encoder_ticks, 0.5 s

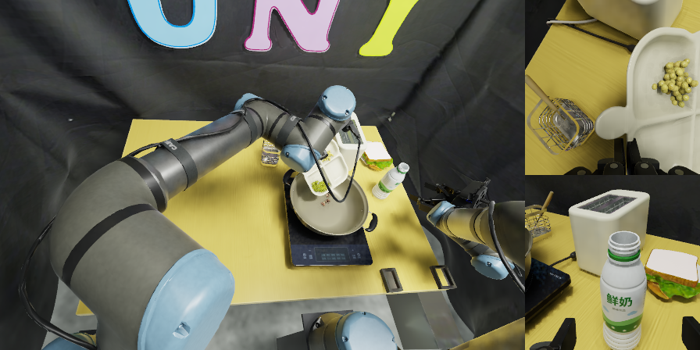R joints -141 -114 -118 -24 152 -74, 422 -665 152, 78 45 -44, 51 -86 1, 88. L joints -131 -119 -75 -56 100 20, 529 -262 235, 37 -12 -92, -81 -53 -26, 6. Camera 0 0 854, 56 -14 -82, -8 -99 12
440,748,707,1780,3773,1209,88,563,699,1190,1415,3182,2276,6

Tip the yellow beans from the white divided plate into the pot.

440,748,707,1780,3773,1209,88,414,727,999,1776,3503,2290,0
